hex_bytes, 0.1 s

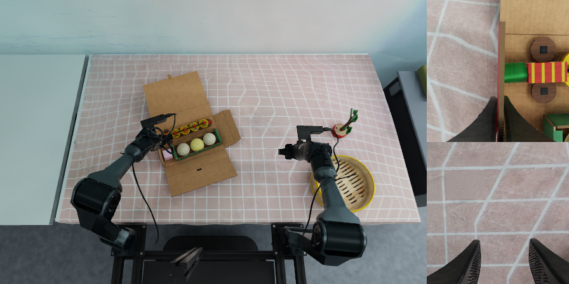R 299 911 299, 0 95 31, 100 0 0, 40. L -234 967 353, -10 95 29, 95 0 32, 3. Camera 1016, 0 94 35, 100 0 0

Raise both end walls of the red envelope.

84877E83483680080B98D80B8738007E5804879FFF
